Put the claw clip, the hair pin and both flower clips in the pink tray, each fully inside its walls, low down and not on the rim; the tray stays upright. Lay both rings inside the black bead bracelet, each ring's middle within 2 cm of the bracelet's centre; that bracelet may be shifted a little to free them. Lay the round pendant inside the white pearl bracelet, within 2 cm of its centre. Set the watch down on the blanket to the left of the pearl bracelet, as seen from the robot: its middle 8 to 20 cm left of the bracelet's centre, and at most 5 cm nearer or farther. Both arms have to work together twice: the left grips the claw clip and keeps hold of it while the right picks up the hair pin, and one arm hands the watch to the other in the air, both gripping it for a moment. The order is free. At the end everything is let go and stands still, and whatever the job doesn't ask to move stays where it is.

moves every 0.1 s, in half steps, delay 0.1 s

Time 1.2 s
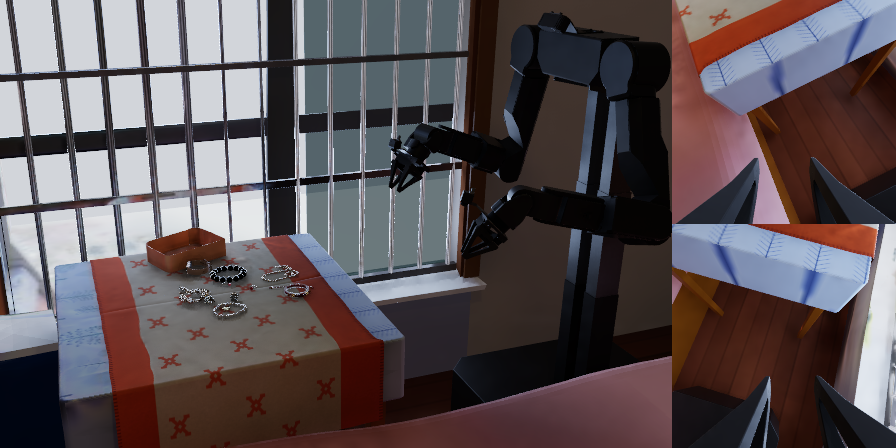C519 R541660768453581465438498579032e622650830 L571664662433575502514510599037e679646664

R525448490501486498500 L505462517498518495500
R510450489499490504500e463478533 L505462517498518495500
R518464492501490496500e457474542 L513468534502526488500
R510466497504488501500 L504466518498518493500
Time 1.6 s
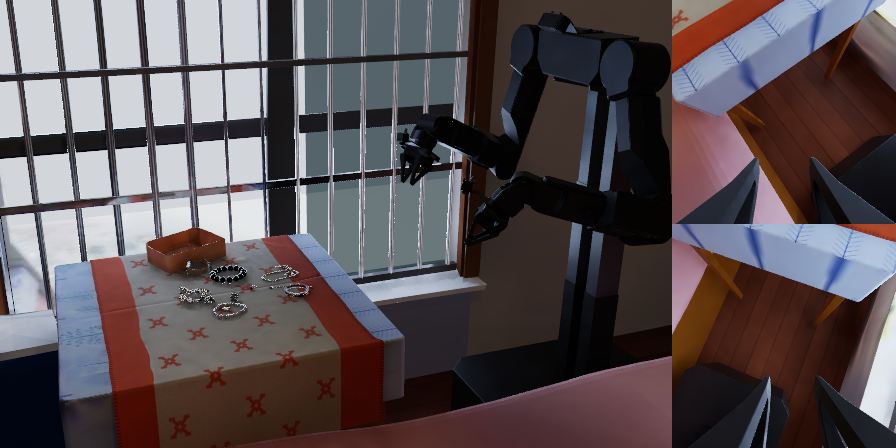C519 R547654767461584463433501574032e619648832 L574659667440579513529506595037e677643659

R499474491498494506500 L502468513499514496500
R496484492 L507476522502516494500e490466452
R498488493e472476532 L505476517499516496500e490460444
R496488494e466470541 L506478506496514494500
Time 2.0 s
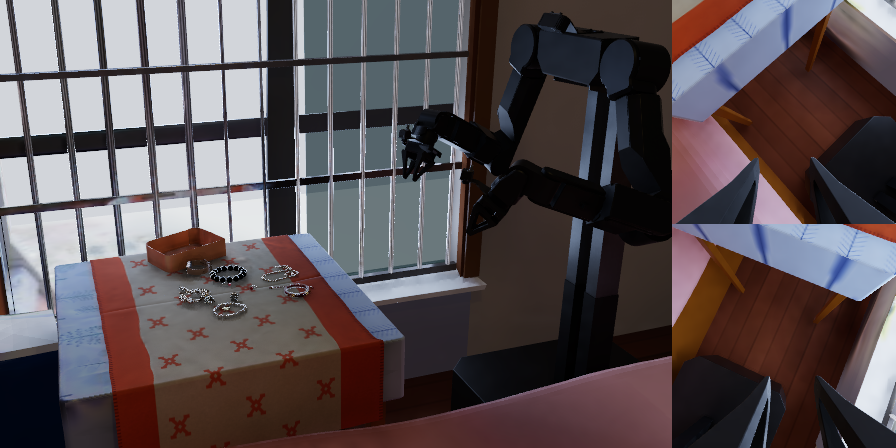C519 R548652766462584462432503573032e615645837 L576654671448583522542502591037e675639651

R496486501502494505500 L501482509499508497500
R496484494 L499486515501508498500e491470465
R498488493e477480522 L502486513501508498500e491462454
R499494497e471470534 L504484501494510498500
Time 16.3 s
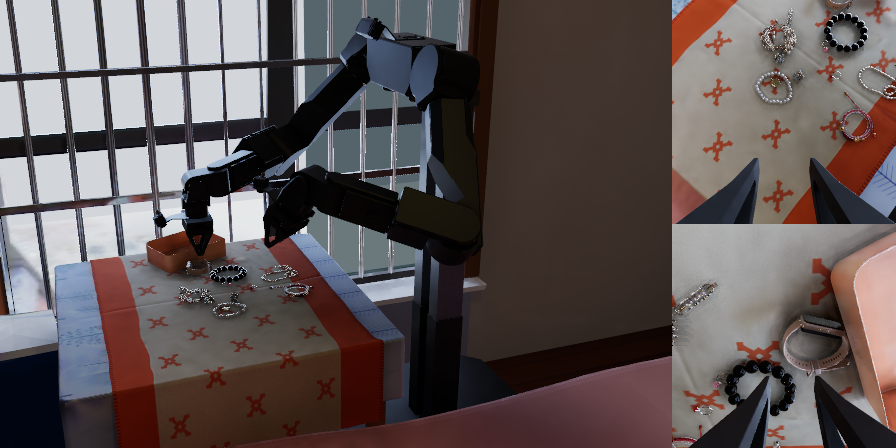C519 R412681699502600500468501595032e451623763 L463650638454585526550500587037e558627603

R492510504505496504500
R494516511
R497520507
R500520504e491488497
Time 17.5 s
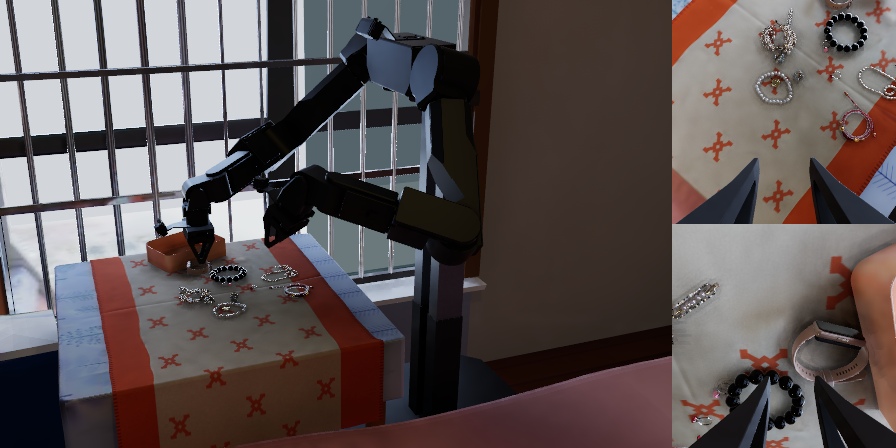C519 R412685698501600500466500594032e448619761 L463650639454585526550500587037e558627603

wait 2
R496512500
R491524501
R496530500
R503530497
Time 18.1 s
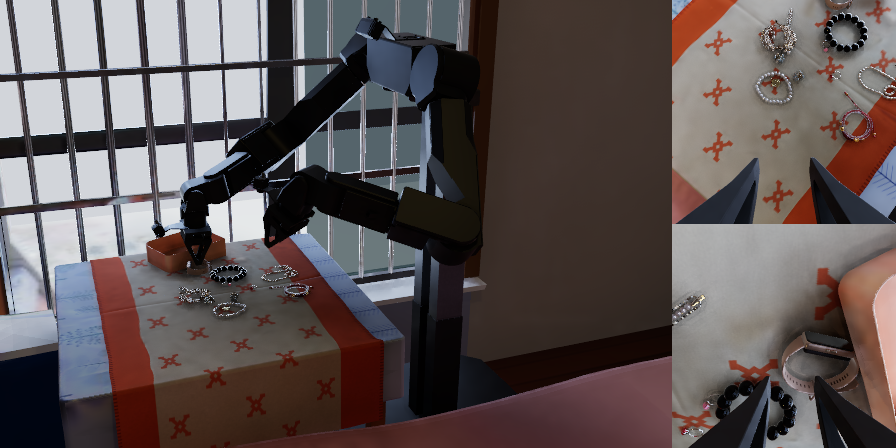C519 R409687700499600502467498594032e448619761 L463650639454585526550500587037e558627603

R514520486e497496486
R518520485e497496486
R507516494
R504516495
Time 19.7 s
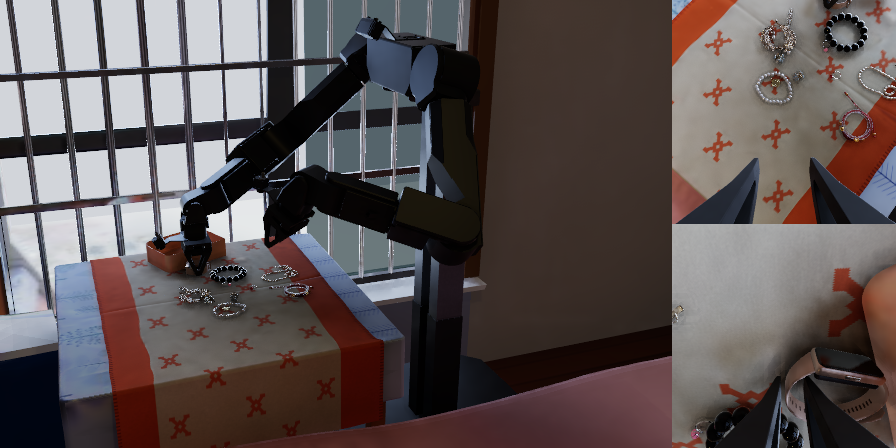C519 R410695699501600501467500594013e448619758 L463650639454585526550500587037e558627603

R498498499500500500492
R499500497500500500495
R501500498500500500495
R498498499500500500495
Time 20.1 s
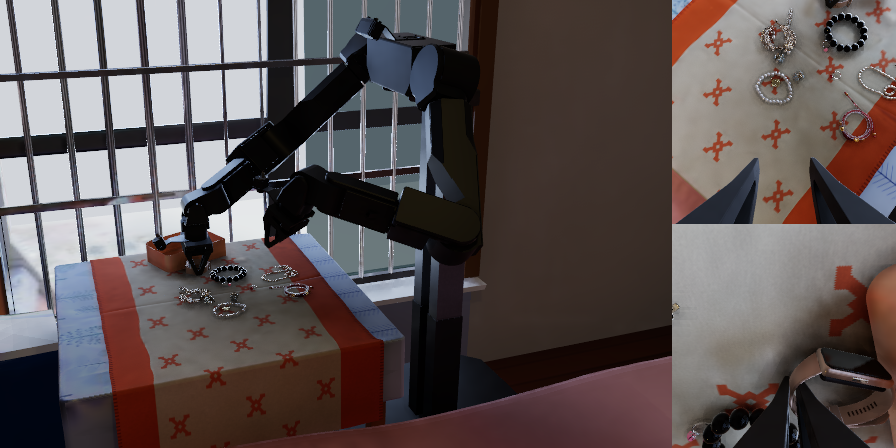C519 R410695699501600501467499594005e448619758 L463650639454585526550500587037e558627603

hold
R498498499500500500504
hold
hold
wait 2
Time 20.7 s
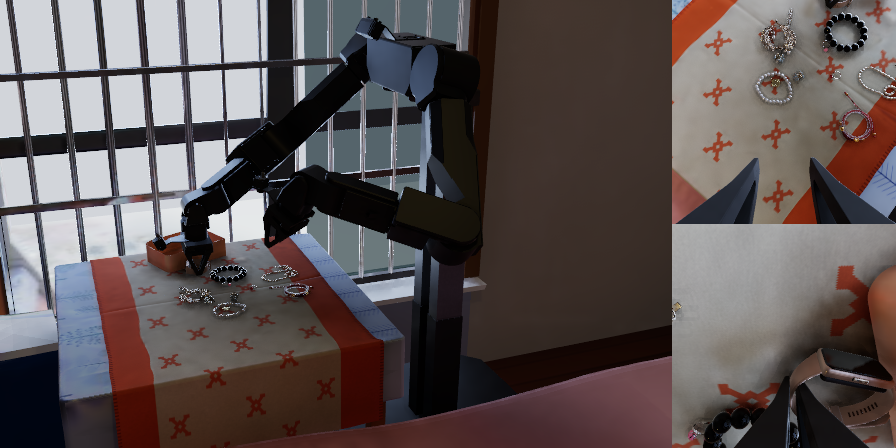C519 R410694699501600501467499594004e448618757 L463650639454585526550500587037e558627603

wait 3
R500486496 L494504504505504504500
R499470491 L488506508510508508500
R498444489 L484512509517512513500
R500426489 L479516511522514515500e498492493
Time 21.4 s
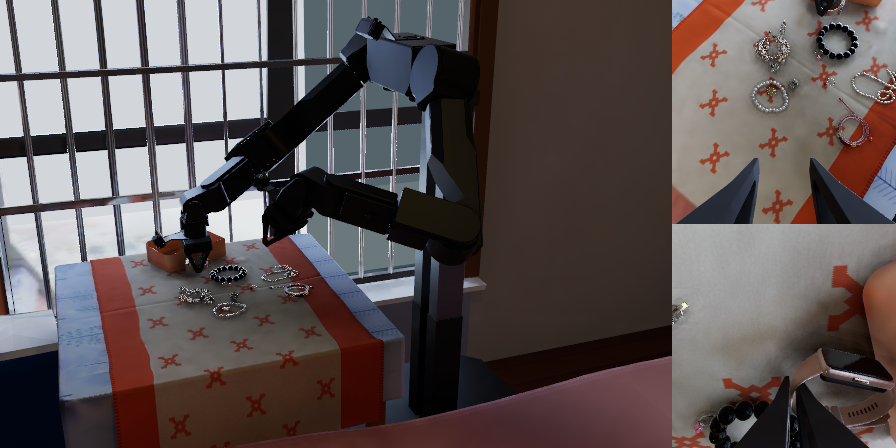C519 R411690697503600502468499595004e447617759 L460649642450579536557498582037e557627603

R501436492488490510500 L476520506522514515500e493496495
R504458495478482513500 L476522506520516514500
R518476496474478512500e503504567 L473520505522516515500
R530486494472480511500e510512566 L471520510524516515500
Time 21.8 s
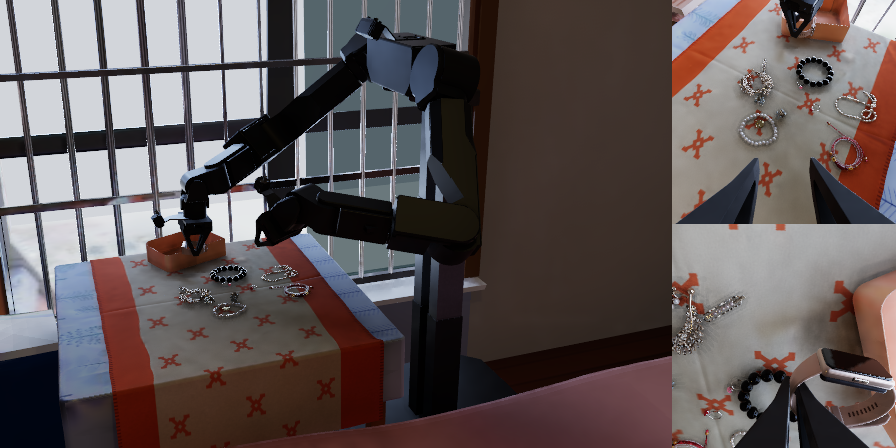C519 R410679694496600492461506592004e445615764 L456651644446566553566494575037e556627603

R536490496474476512500 L468522516524516515500
R540494491473476509500 L468524516522516515500
R534490494471478509500 L467522513523516513500
R532486495471480510500 L467522513524516515500
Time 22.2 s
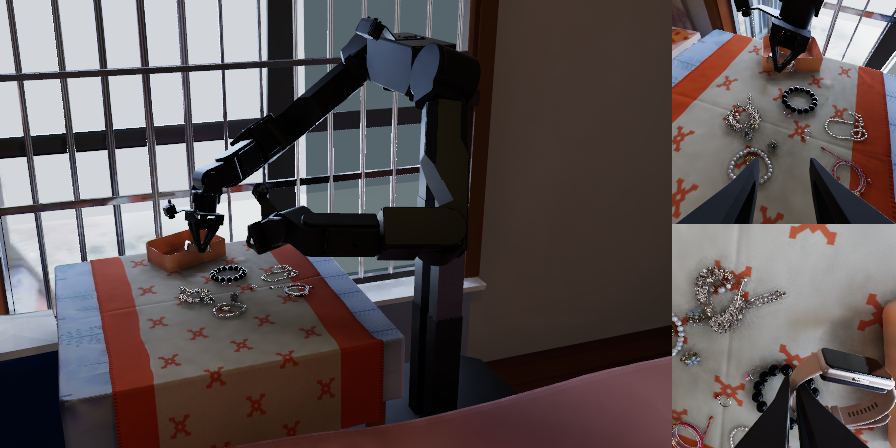C519 R414676691490595471444518581004e447617775 L451652649448547571578492562037e550629606

R530486499472480511500 L465522513524514515500
R533488497473478509500 L465518513527514514500
R531488497473480509500 L462512509526514516500
R528488500472482511500 L460506509528512517500
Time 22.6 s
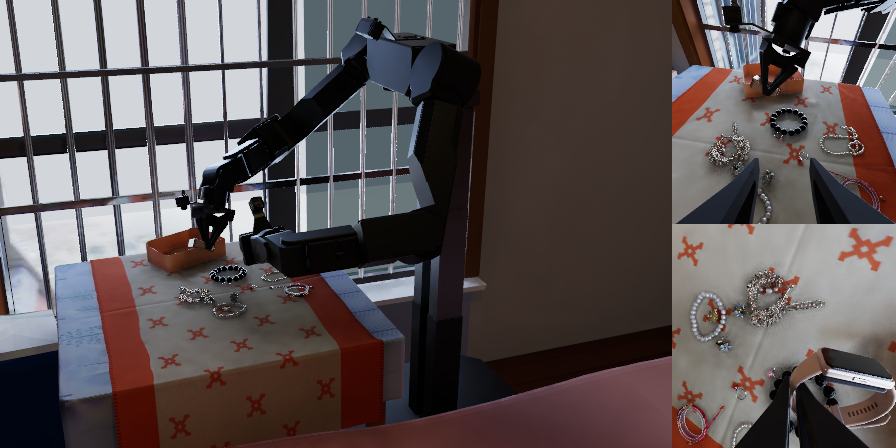C519 R419672687488586450430528566004e451619783 L447656653455528585588495548037e539632611

R530490500472480511500 L463500514530512517500e430464489
R530492500475480510500 L467498515528514517500e425436466
R526492499475482510500 L488526508504520508500
R526490499475480510500 L492524499507512503500
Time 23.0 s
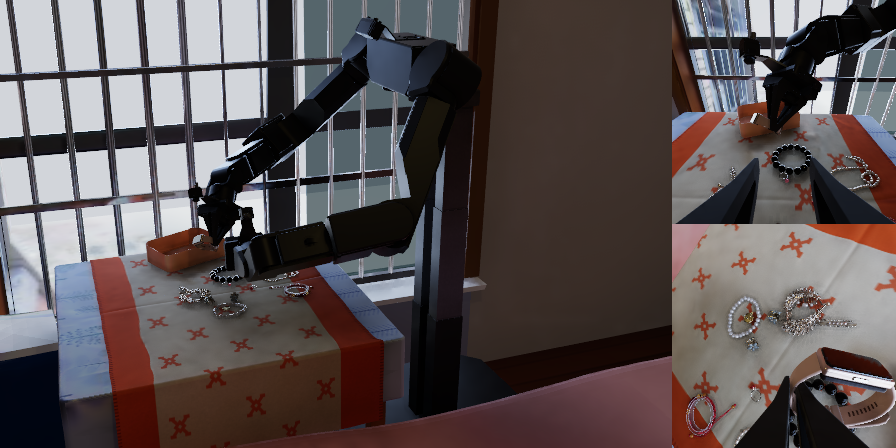C519 R425668684491570429416533544004e454620790 L439655657463501593593500537037e524627611

R525496501475480510500 L498522499503506499500
R520500503477482511500e520514520 L498516499
R521506506479484509500 L499504502
R523504500476486508500
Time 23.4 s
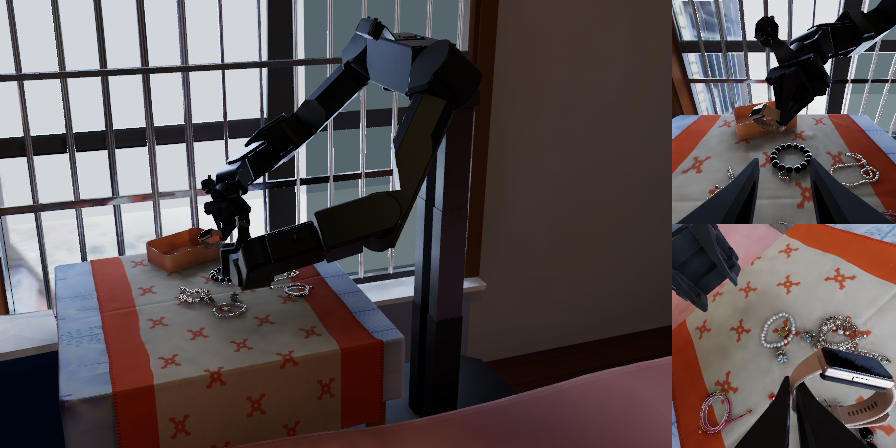C519 R430663680498556417408532524004e455621792 L439657656465500594594500535037e520623610

R527502497477482511500
R527504495477482511500 Le494490493
R531506492477482511500 Le495488492
R533508491479482509500 L503508497
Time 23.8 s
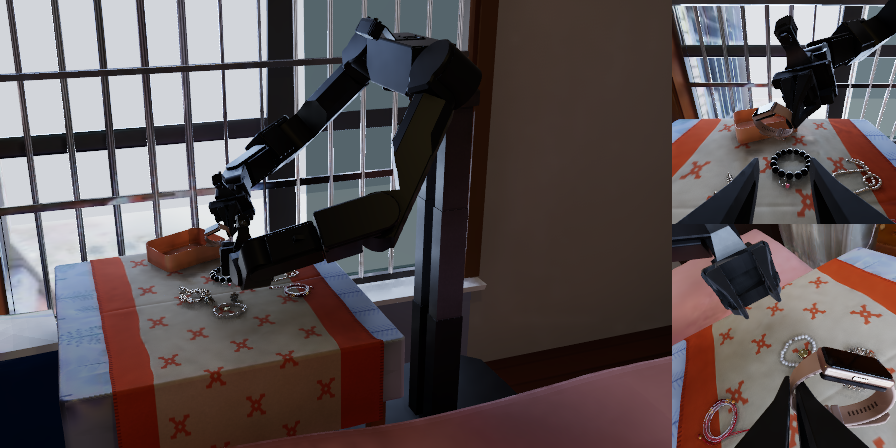C519 R435659678506535407403524502004e456622792 L439657659466499594594499534037e519622610

R540508483478480509500 L500502489
R541504481475478510500 L499502491
R537506482478480509500 L498500493
R529506485480484508500
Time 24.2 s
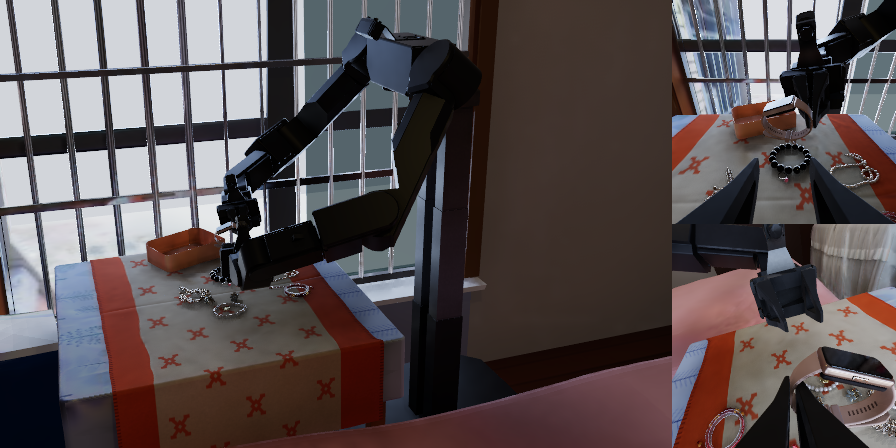C519 R442659675518520404402516485004e456624789 L439658657466500594594499534037e519622610

R518502487487490506500
R512500490489490507500
R514496490488488508500
R510498489492492505500
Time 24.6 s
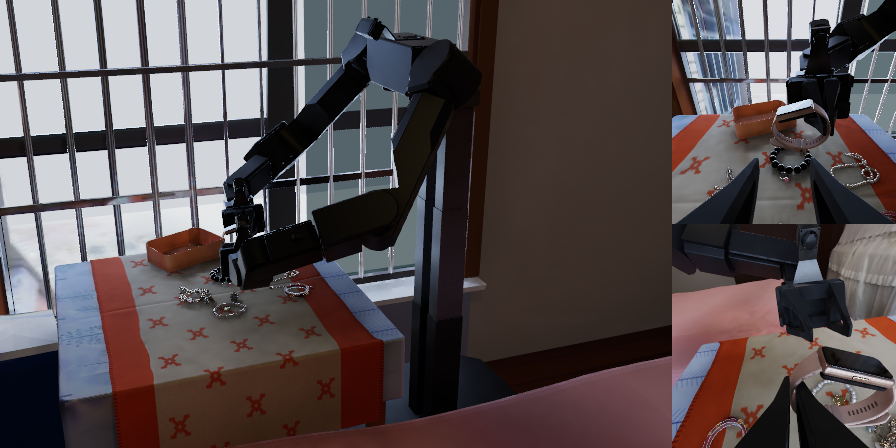C519 R447658672527509404404508473004e456625785 L439658657466500594594499534037e519621609

R514498490490492505500
R511502493494494504500 Le496490492
R509502493495494502500 Le496490492
R511496493492492505500 L504506500
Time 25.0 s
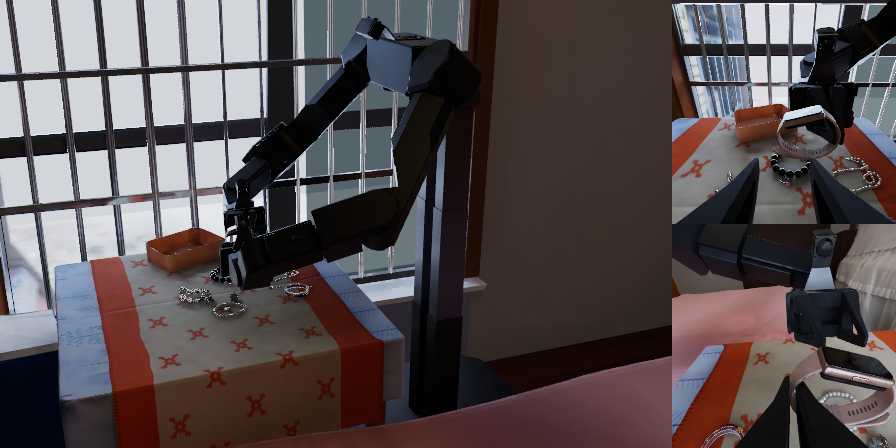C519 R449658671531504405405504469004e455625782 L439657657465499594594499535037e518621609

R510498491492494504500
R508500495 L503502503
R503504499
hold
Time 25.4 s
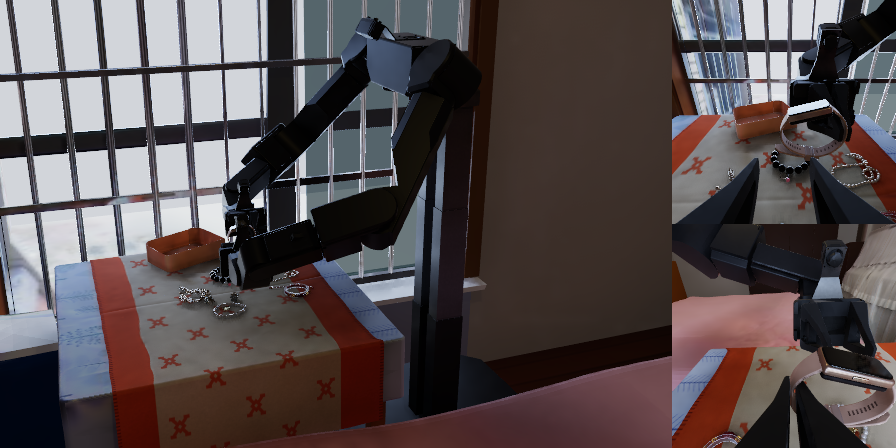C519 R450657670534500406406501466004e455625780 L439657657466500594594500534037e518620608

hold
hold
hold
hold
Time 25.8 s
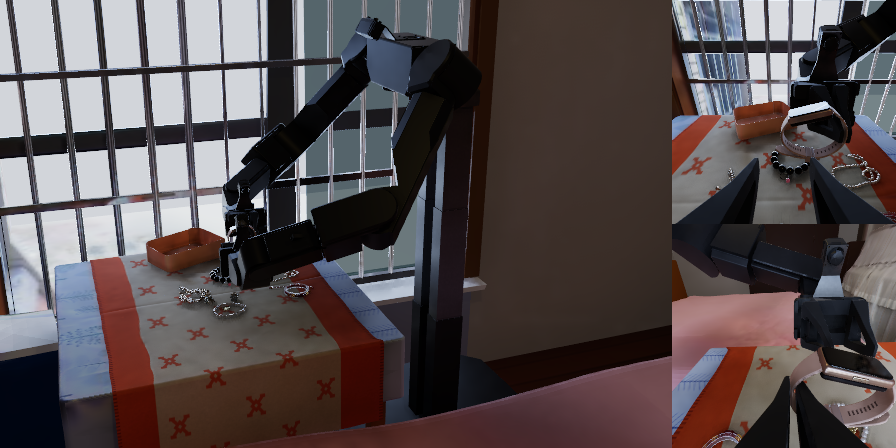C519 R450657670534501406406501466004e455625780 L439657657465500594594499535037e518620609

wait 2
L491502518
L484504532
L486502531
L486498537
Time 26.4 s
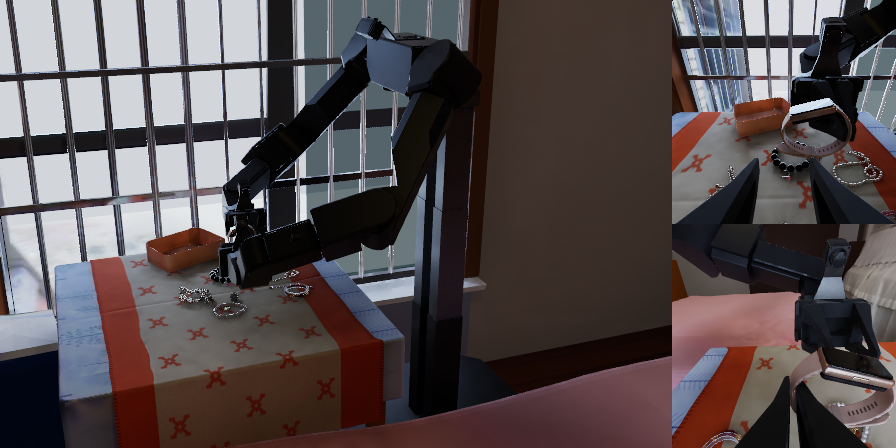C519 R450657670534501406406501466004e455625780 L438658660466502594594500534037e517620609

L487500529
L490500528
L494502523
L494502521
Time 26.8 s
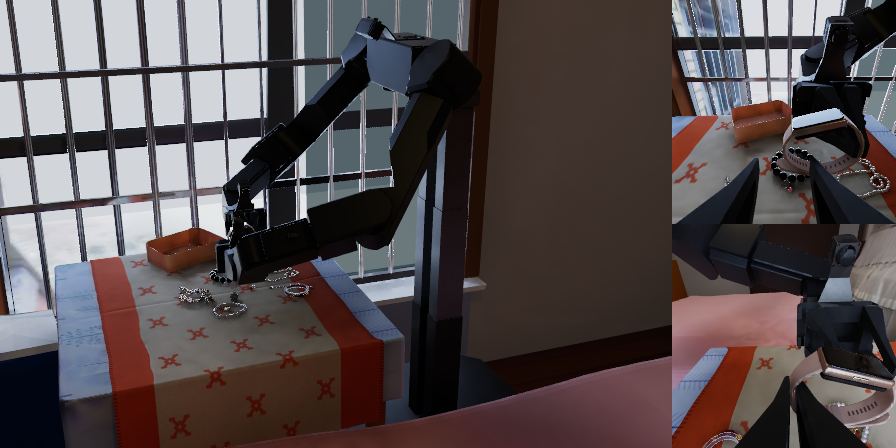C519 R450657670534501406406501466004e455625780 L436658663466502594594500534037e516622611

L492502521
L491498524
L492500527
L494500523
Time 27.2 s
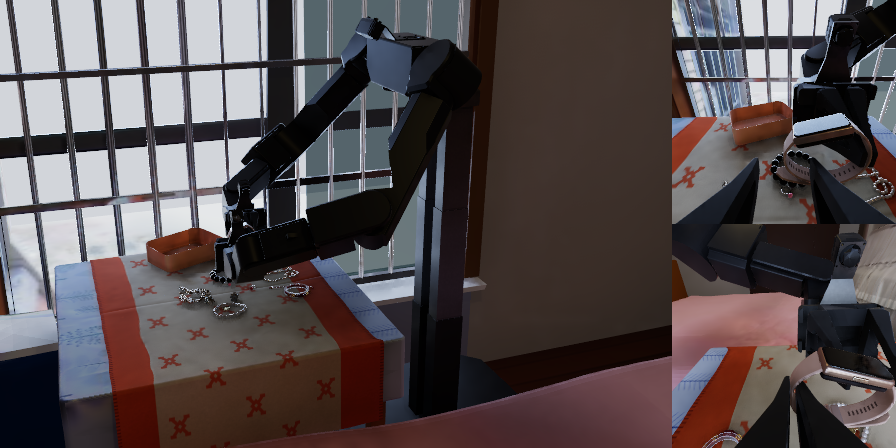C519 R450657670534501406406501466004e455625780 L435658666466502594594500534037e515622613

L496500518504500500494
L498500512504500500494
L497500509504500500488
L497500509504500501488
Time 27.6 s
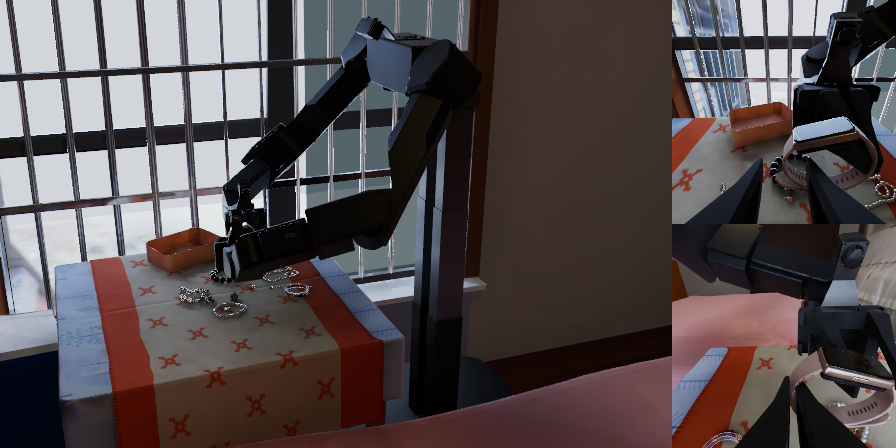C519 R450657670534501406406501466004e455625780 L435658667466501594594500534028e515623614

L497502509502500501488
L500504506501500498488
L499504502501498498490
L500502500500498500493
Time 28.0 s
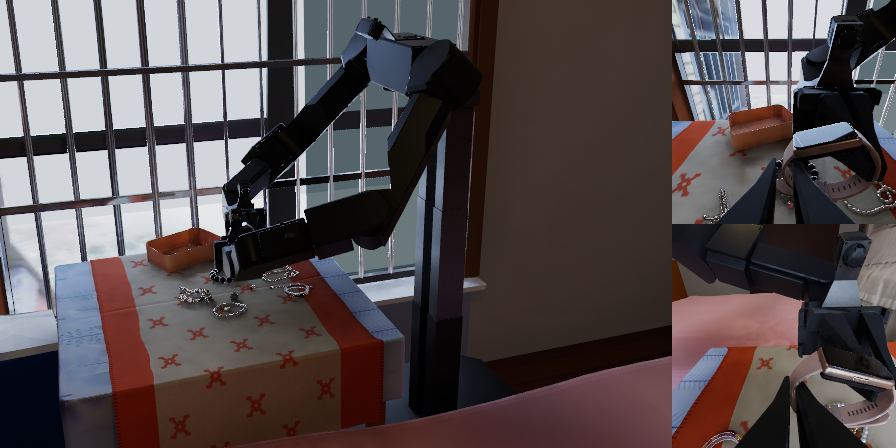C519 R450657670534501406406501466004e455625780 L434658668466500594594500534009e515623614

L500500500502500501495e498494495
L500500500500500500495e496492494
R504500500
hold
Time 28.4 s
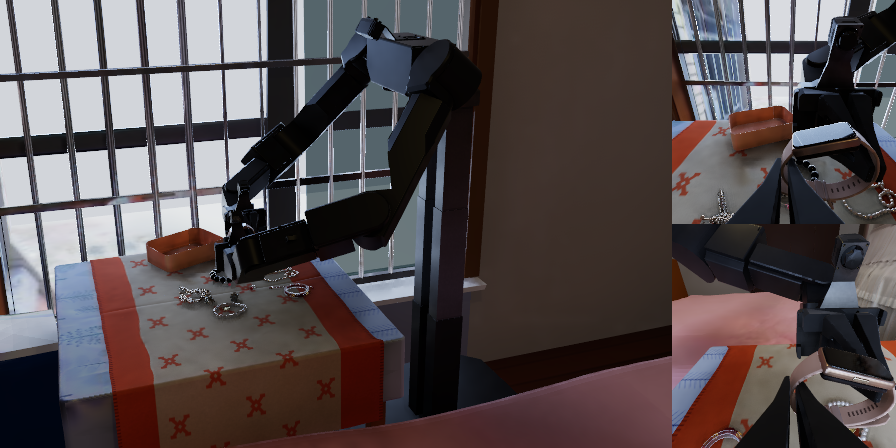C519 R450658670534501406406501466004e455625780 L434658668465499594594499535004e515623614

L500498500499502502504
hold
hold
hold
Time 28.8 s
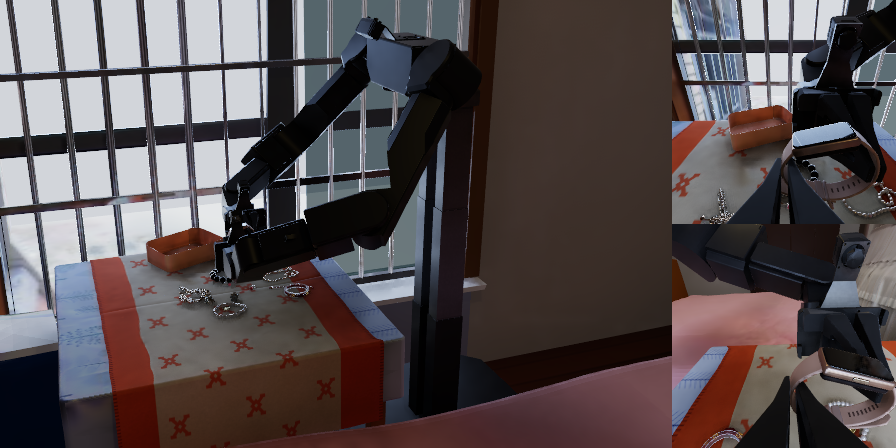C519 R450658670534501406406501466004e455625780 L434658668465499594594499535004e514623614

hold
R503500499500500500520
R503500499500500500520
R502500501500500500513
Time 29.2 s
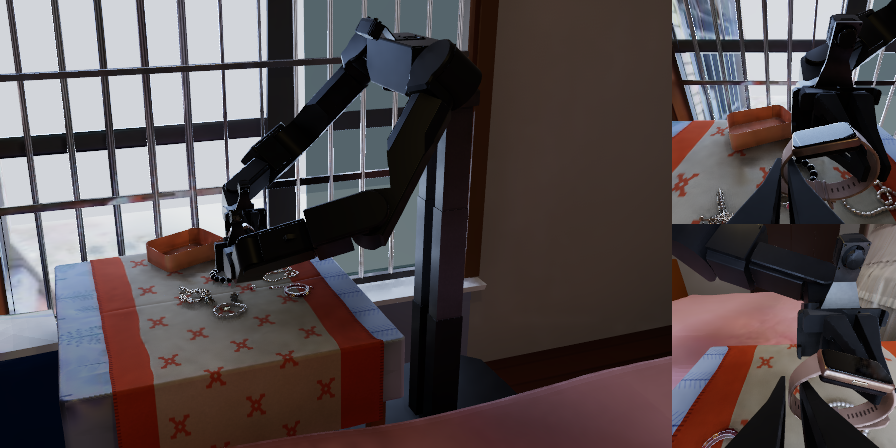C519 R450657670535501406406501465016e455625780 L435658668466500594594499534004e514623614

R497504501
R497502501
R497504501
R490504522 L506500479
R482504542 L513500458
R476512542512498509500 L513512447487494489500
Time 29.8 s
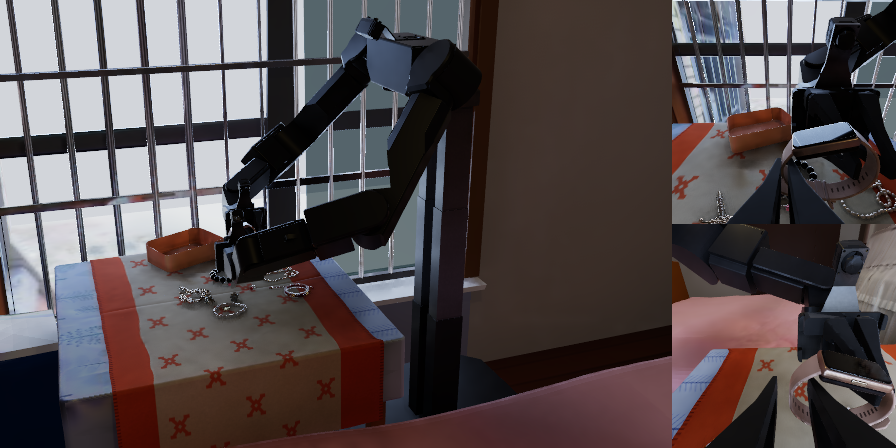C519 R450656672535499406406501465022e454624781 L436658666466498594594500534004e516622612

R477520534522494515500 L506516449477488481500
R482512513525490520500 L504506455479484482500
R479510505528490523500 L511516459479486477500
R482514508530490524500 L515522459479486477500
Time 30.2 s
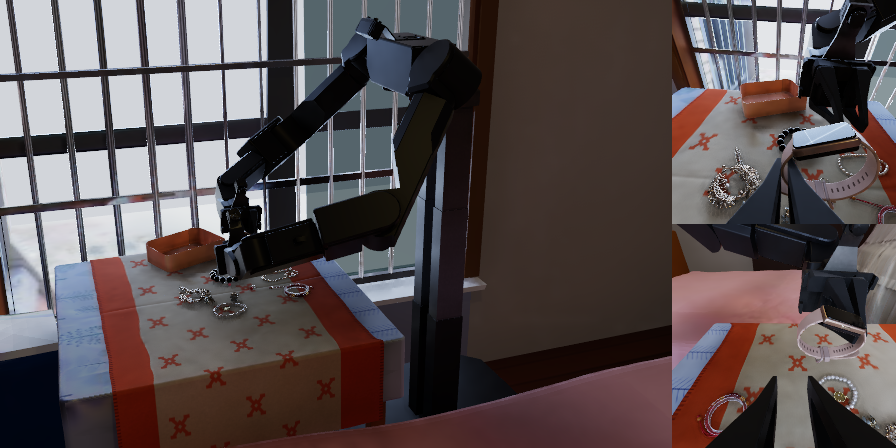C519 R447661676538517409408498461022e452620783 L436661657460520590591493542004e520621609

R481516510531490524500 L510518455476484478500e534494476
R482516508530488522500 L512518455476486478500e529486473
R483512506530488524500 L520528456471490474500
R480516503530490524500 L512520462477488476500
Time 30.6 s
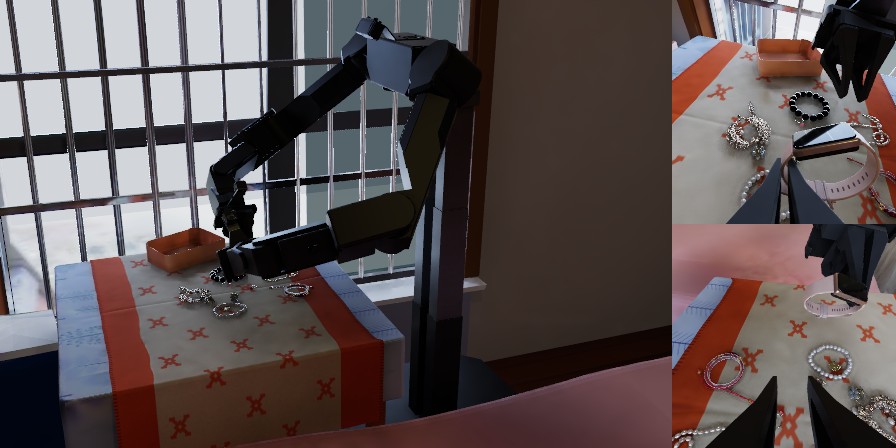C519 R443666678538548421412492453022e447614781 L437665646456546577582486556004e527620604

R487514501528490521500e484482475 L516522468474490478500
R488516498530488522500e484484468 L516524463475488476500
R488512493527488521500 L517520466477490476500
R479510494528490521500 L515522465475490476500
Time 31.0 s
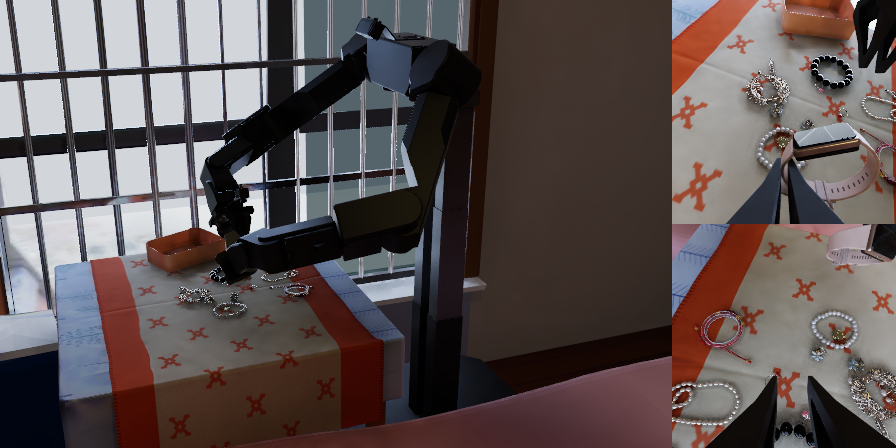C519 R441670679535569437418490444022e443610776 L439669637459567562573483566004e529618601

R478516501530492522500 L513518464475490476500
R482518502530490522500 L508512462474490478500
R487518501531490520500 L502508460473488479500
R482516497531490520500 L503506463475488480500
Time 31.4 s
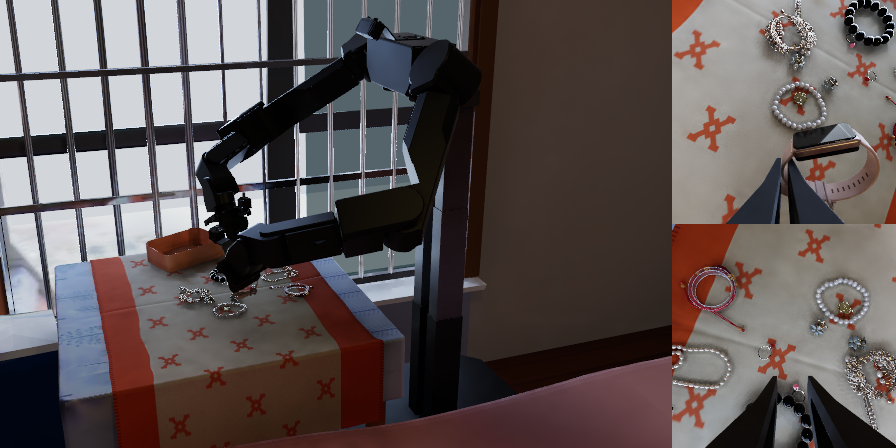C519 R438674681527585455423491437022e441606769 L441674629468583545564484575004e530616600

R481516499530490522500 L507510464476488478500
R478518501530492522500 L506512462476488478500
R482518502531490520500 L504510461476488478500
R482518502531490520500 L502512460474488478500
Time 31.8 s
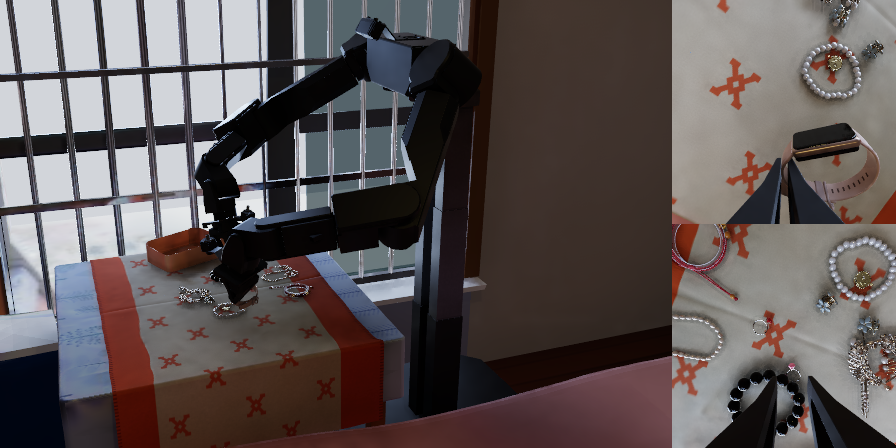C519 R435678682515596477429494430022e439603759 L443677621480594526554488584004e527614599

R481516499530490522500 L502516460474488478500
R482518502525492518500 L500522472477488476500
R485520501522494515500 L499524478477490476500
R486530503514498509500 L497534486486494486500
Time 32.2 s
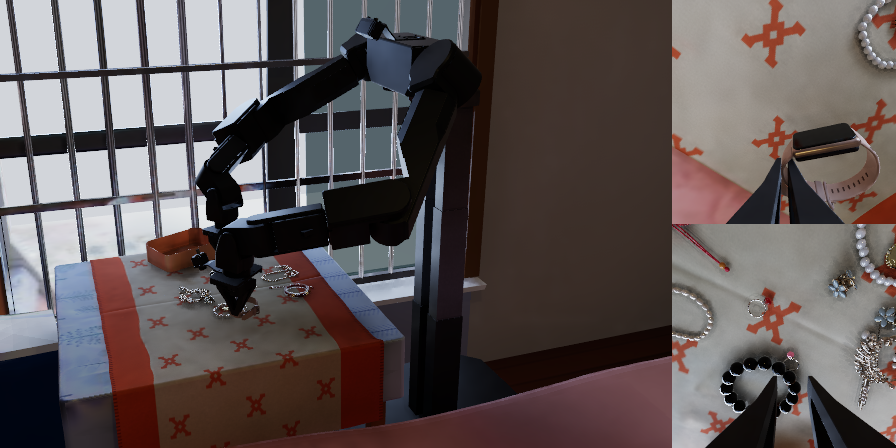C519 R432682682502600498434500425022e439601749 L445680611497600503543498590004e523612600

R489536502505500504500 L496540492496496494500
R491532507 L503536493496496494500e481494506
R495518507 L503532499e482492504
R503510503 L497522501
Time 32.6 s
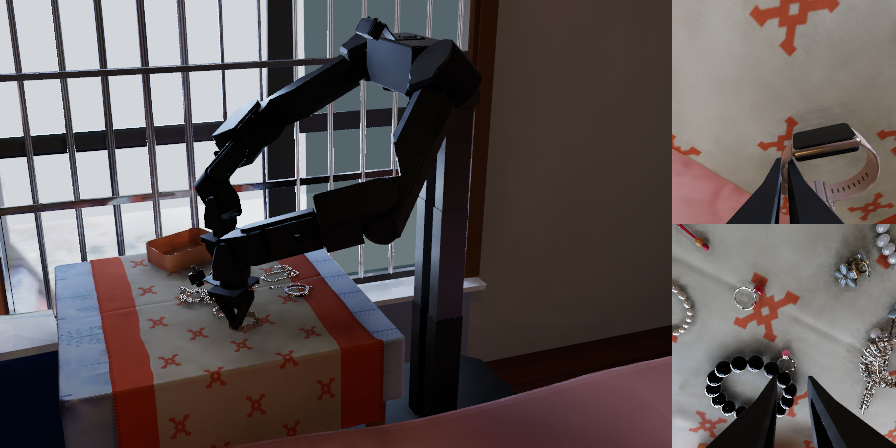C519 R430686682500600500435500424022e440601745 L445687609500600500542500591004e519612602

R506508502 L498520499
R506508502 L499520504
R506508502 L497520507
R506508500 L497518507
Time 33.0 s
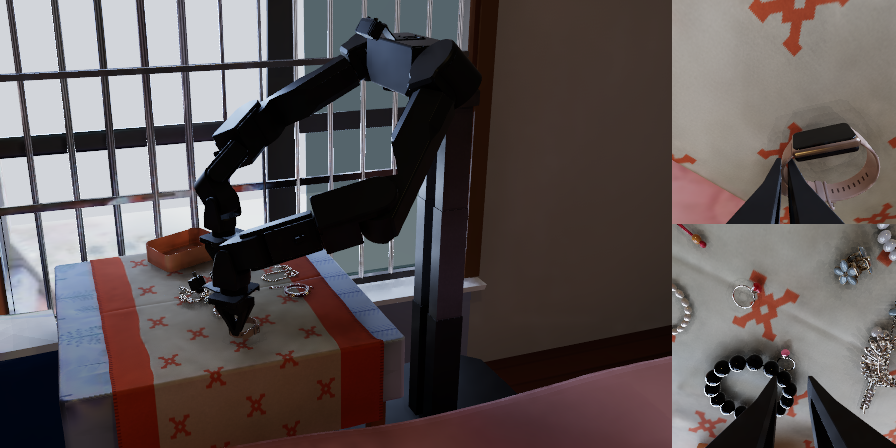C519 R430686682500600500435500424022e440601745 L445690608500600500541500591004e517612603

R506508502 L498518506
R504506501 L498520506
R499504502 L500514506
L500508506
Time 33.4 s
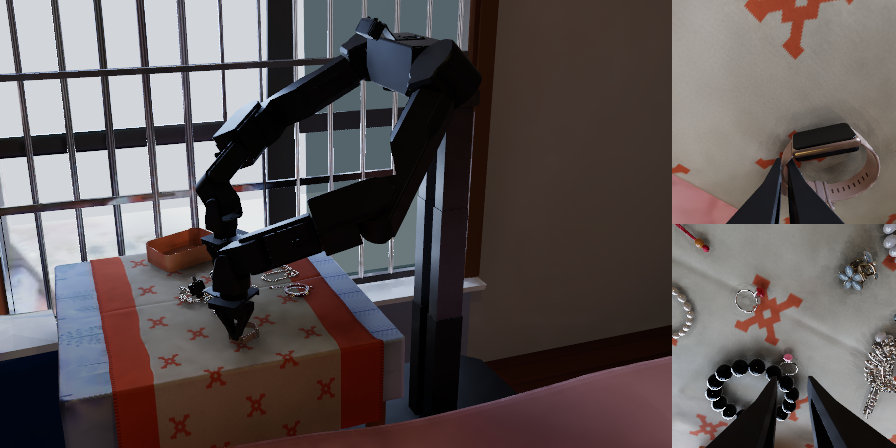C519 R430687682500600501435501424022e441601744 L445692608500600500541500591004e517612603

L500506506
L500506506
L500506506
L500506506501502498534
L500506506501502498534
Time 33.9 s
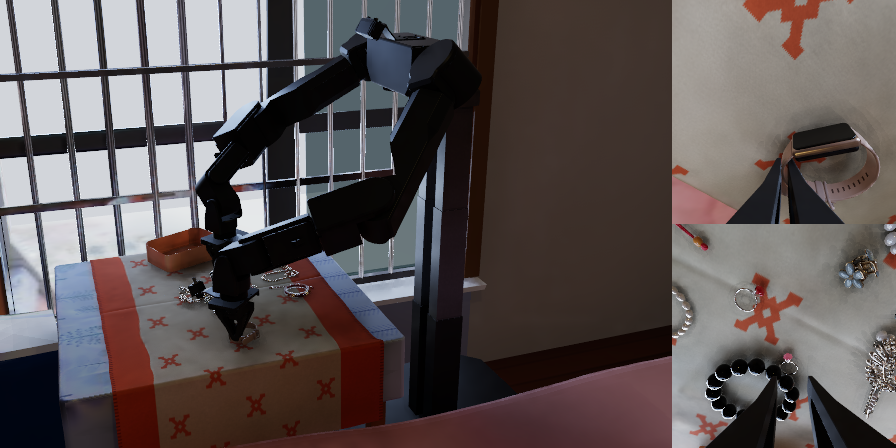C519 R430687682500600501435501424022e441601744 L445692609500600500541500591014e516612604

L499502504500500500523
L498500499500500500505
hold
hold
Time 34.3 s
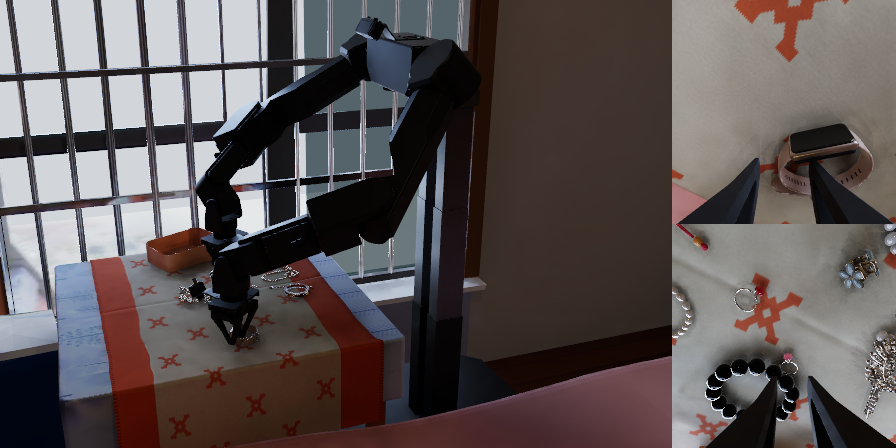C519 R430687682500600501435501424022e441601744 L445693609501600500541500591037e516613604

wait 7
R505508498500496500495 L498488495
R510518497500492500495 L493478489
R511526498500494500500 L493462489
R506528500 L496454492
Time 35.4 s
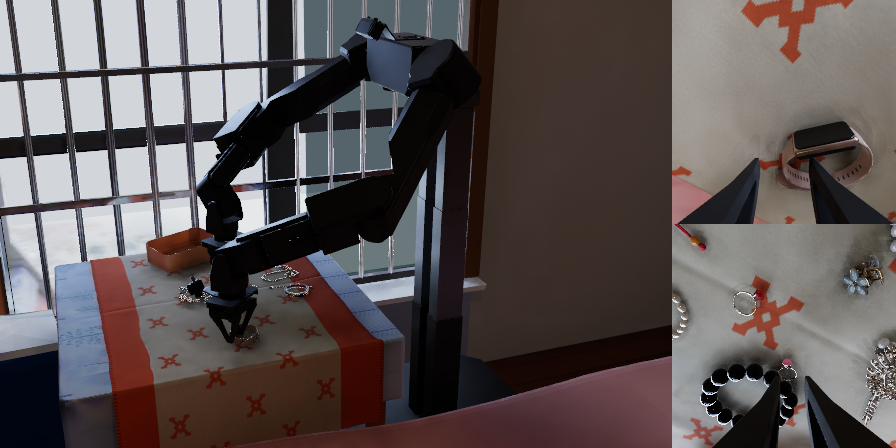C519 R431690682500600501438500422018e441602743 L444690609502600500542499591037e515612604

R501524503 L498462495
R497512503 L497466490
L499470491
L501472492
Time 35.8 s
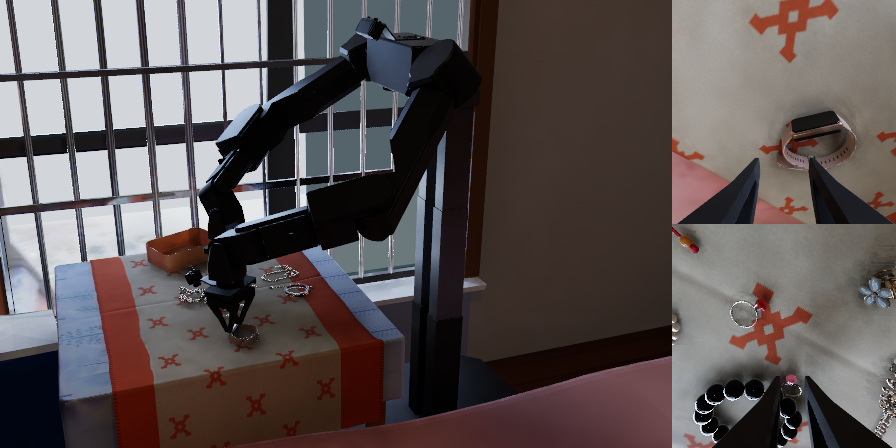C519 R432693682500600501438501422018e442603741 L444685609502600500543499590037e516610602

L501474492e507478481
L501482492e504480484
L503488486
L505498493
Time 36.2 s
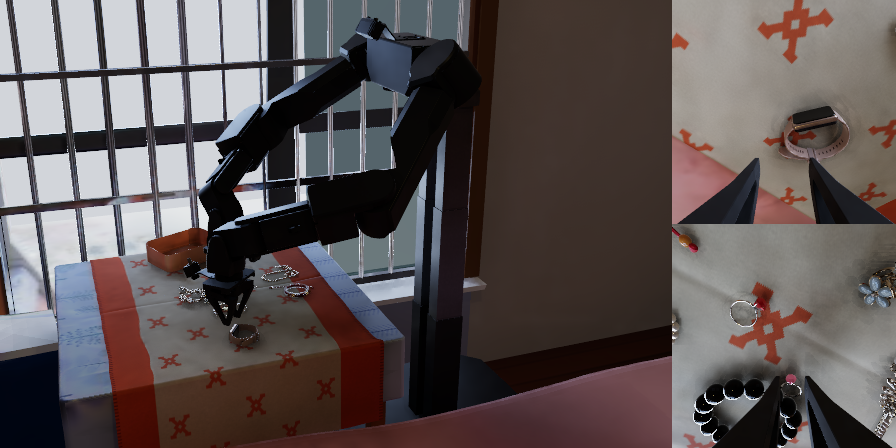C519 R432693682500600501438501422018e442603741 L443681609501600500542499591037e516608600

L506500496
R500506500 L506500496
R500510500 L507500494
R502514501 L507500494
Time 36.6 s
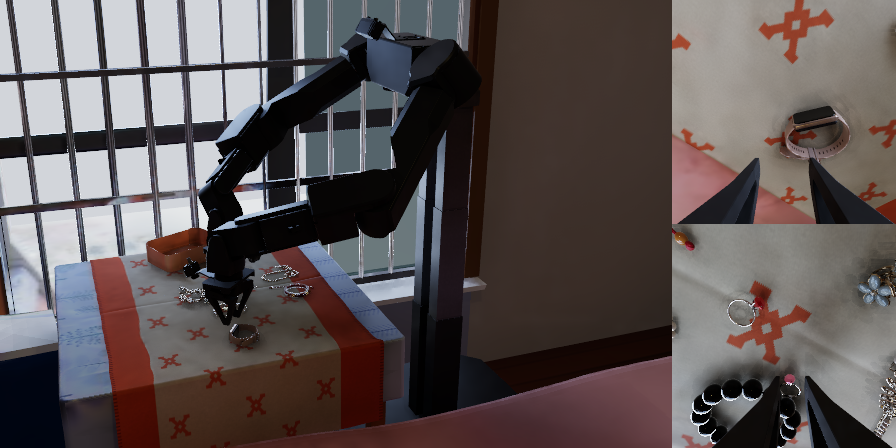C519 R431693682499600501438500422018e442603741 L443681608500600500542500591037e517607600

R504516501 L506502496
R504512501501500498495 L504502501
R501506503501500498495 Le497492497
R501504503502500501493 Le497490497
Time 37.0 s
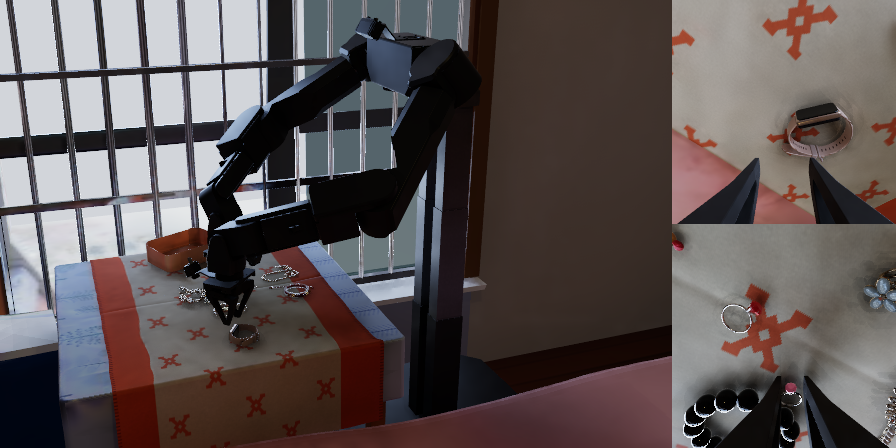C519 R431695682500600500438500422014e443604740 L444681609500600501542499591037e517607600

R501504503502500501494 L500498494
R503504503501500498495 L493494495
R503504503501500498495 L494496498
R500502504500500500495
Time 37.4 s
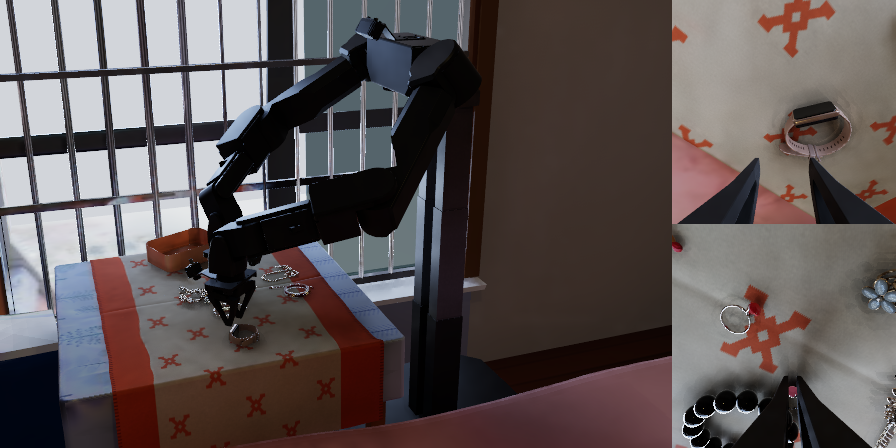C519 R431695682500600500438500422005e443604740 L444681608501600500542499591037e517606599

R501502503500500500495
R500502504
R501502503
R501502503502500501506
R501502503
R502502501
hold
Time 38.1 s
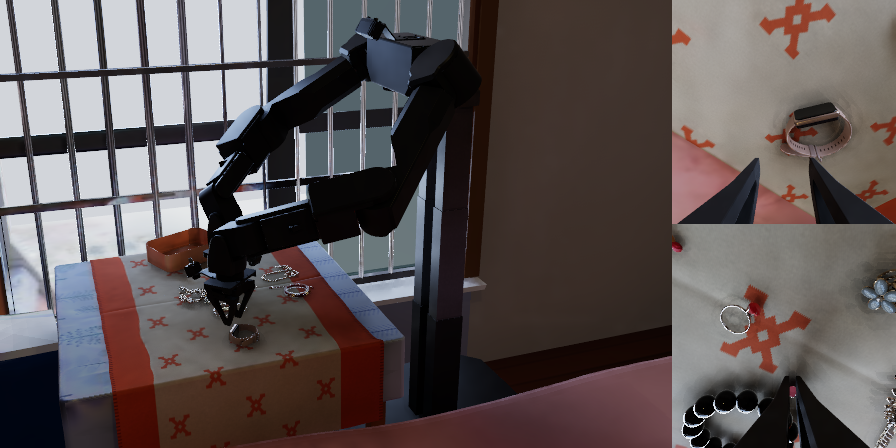C519 R431695682500600501438500422005e443604740 L444681608501600500542500591037e517606599

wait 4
R498494493
R495484483
R493470478
R490456475
R488446476
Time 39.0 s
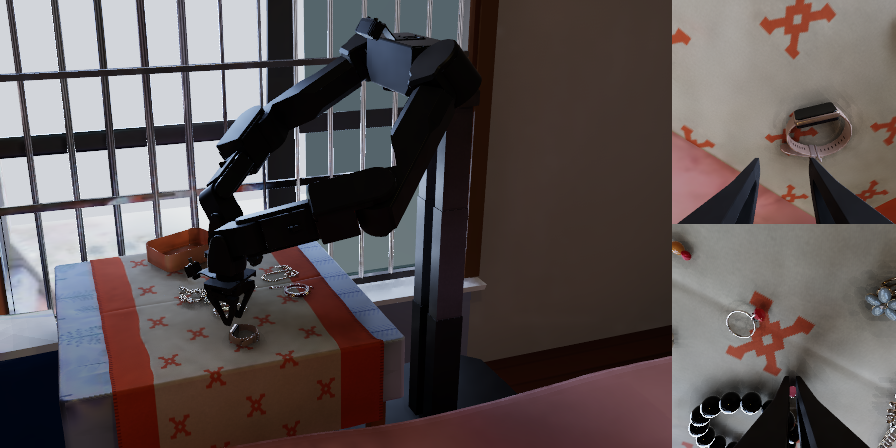C519 R433695682501600504438503422005e443603739 L444681608501600500542500591037e517606599

R483436477493500502500
R482448479492498504500
R481466487494500504500
R483478494
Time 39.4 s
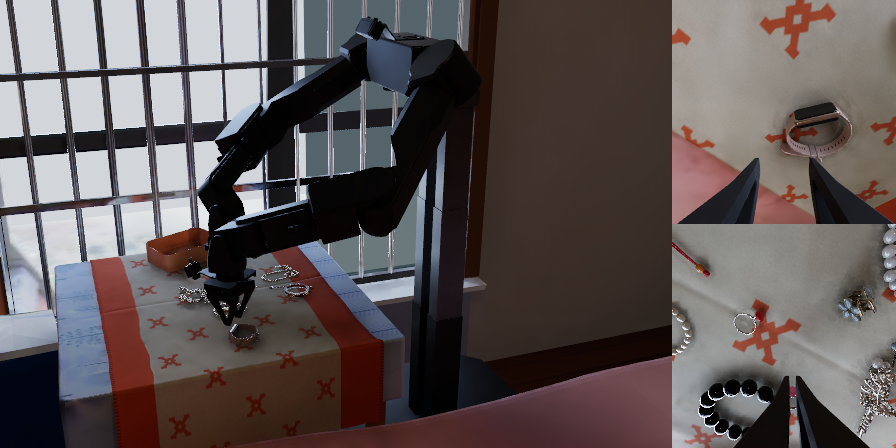C519 R433689679500600503438503421005e442602739 L444681608501600500542500591037e517606599

R484480492
R486480491
R484480492
R486482493
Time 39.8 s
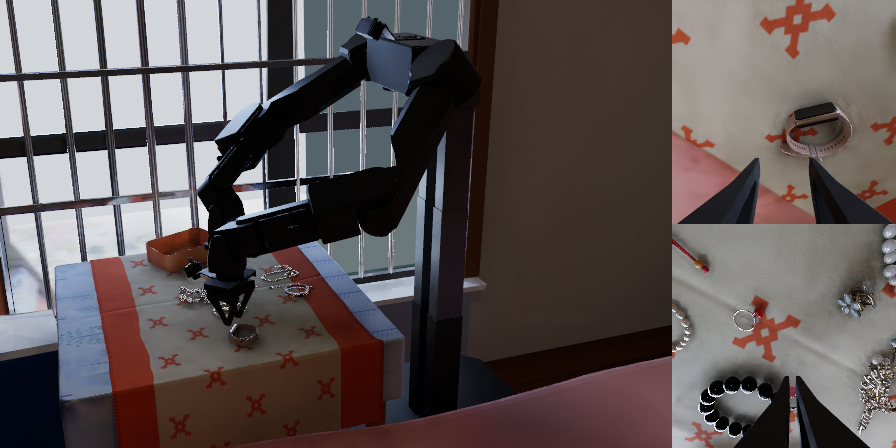C519 R432688679500600502438502422005e442601739 L444681608501600500542500591037e517606599

R489488496
R497496497
hold
hold
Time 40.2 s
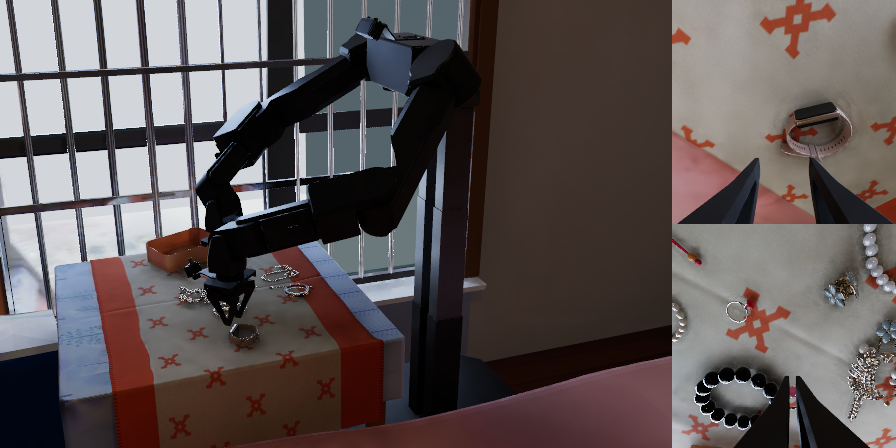C519 R431686679499600502438501422005e441600741 L444681608501600500542500591037e517606599

R498498506500506500500
R498498512498512499500
R495502524499522497500
R498506533501530498500
R505514538501532498500
